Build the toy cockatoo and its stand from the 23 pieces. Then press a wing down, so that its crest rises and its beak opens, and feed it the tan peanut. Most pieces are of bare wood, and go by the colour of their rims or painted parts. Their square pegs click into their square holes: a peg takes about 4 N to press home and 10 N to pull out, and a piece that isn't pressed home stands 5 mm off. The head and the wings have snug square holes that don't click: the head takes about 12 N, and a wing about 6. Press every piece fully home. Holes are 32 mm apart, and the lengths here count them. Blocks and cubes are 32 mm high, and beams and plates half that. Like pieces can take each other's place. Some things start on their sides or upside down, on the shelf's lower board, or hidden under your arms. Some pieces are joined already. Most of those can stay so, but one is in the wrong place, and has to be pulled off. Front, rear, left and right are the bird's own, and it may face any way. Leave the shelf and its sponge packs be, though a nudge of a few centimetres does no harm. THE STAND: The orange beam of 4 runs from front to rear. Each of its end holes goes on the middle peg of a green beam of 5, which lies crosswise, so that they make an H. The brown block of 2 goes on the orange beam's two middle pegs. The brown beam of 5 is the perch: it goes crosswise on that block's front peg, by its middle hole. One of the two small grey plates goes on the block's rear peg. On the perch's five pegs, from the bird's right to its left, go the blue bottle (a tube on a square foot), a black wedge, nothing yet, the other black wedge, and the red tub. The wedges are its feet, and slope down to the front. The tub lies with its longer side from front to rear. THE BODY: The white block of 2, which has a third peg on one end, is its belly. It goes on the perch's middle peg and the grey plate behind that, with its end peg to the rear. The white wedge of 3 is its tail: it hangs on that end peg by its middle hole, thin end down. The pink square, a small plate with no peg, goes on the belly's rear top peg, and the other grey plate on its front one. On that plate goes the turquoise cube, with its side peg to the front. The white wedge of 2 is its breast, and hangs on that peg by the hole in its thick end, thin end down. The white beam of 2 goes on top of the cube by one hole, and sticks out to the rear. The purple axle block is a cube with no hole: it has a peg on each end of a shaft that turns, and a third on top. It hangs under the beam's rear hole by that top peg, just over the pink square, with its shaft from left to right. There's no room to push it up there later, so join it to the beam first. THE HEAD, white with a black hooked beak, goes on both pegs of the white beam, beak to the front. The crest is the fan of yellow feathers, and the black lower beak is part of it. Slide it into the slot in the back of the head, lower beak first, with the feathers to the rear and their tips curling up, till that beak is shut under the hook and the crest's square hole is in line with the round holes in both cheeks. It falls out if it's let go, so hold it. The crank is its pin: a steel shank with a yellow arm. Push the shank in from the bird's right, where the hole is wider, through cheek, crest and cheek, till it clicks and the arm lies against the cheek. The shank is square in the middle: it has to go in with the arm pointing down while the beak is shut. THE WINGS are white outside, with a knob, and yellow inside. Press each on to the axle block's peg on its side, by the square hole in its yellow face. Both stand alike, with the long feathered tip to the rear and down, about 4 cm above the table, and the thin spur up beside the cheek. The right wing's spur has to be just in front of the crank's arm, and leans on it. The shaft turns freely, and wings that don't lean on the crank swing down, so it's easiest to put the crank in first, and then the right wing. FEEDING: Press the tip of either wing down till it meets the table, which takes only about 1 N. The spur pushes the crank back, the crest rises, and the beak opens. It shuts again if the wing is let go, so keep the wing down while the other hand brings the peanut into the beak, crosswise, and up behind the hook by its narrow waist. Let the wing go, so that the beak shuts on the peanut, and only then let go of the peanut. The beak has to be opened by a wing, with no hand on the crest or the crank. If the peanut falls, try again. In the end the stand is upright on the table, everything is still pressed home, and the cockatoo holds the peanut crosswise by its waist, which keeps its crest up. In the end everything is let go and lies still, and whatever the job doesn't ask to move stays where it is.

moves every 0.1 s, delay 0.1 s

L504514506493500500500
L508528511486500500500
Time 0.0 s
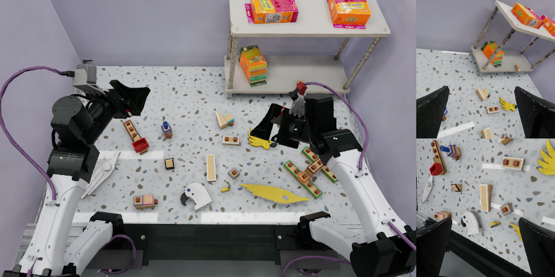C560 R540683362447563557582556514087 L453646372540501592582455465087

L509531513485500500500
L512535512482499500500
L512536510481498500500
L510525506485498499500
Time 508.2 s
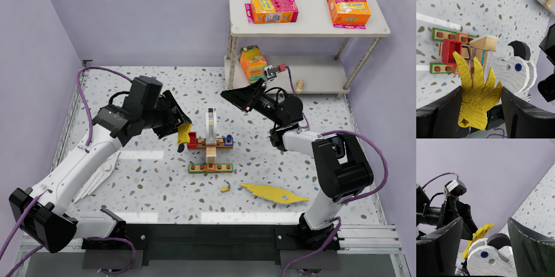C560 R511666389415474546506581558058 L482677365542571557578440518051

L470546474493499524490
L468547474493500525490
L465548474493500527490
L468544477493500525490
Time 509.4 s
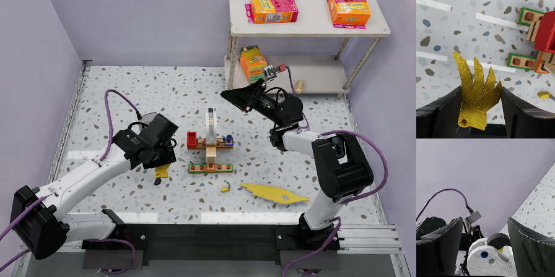C560 R510666389415474546506581558058 L465708350500587550597488520051

L493548503498502513490
L496542504499501510490
L497538504500502508490
L496533501499502508490
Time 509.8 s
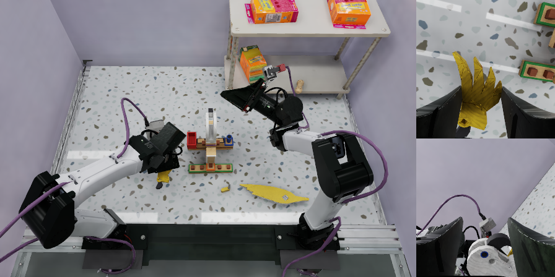C560 R510666389415474546506581558058 L465719351495587549598495520051

L493536498498501509490
L492534497498501509490
L491535496498501508490
L490534494497501508490
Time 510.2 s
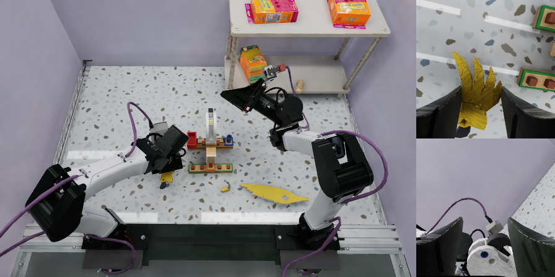C560 R510666389415474546506581558058 L467725353495586550598495519051

L490529494497501508490
L490526493497501508490
L489525492497501508490
L487525490496501509490
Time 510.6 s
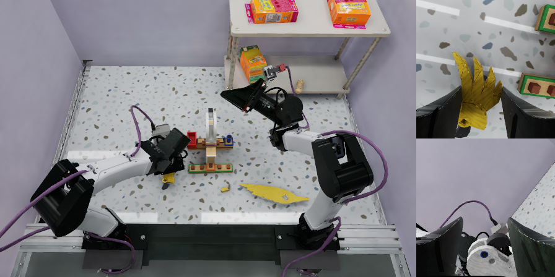C560 R510666389415474547506581558058 L468729354495586551598494519051

L485525490496501509490
L485525490496501509490
L485524489496501509490
L485524489496501509490
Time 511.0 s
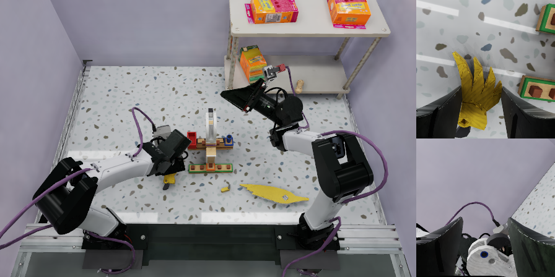C560 R510666389415474547506582558058 L468731355495586551598494519051

L485521489496501509490
L484520489496501509490
L484518488496501509490
L484518488495501510490
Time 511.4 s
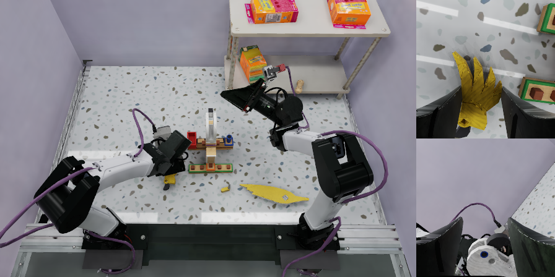C560 R510666389415474547506582558058 L468732355496586551598493519051

L484518488495501510490
L484518488495501510490
L484518488495501510490
L484517488495501509490
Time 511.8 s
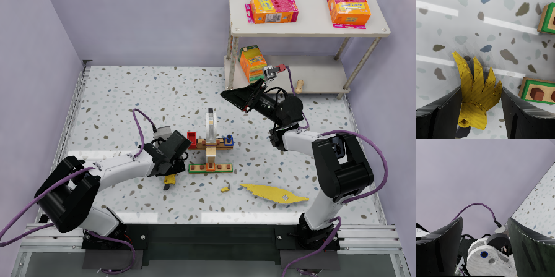C560 R510666389415474547506582558058 L468733355496586551598493519051

L484517488496501509490
L484517488496501509490
L484517488496501509490
L484517488495501509490
L484517488495501509490
L485515489496501509490
L487513490496501508490
L487512490496501508490
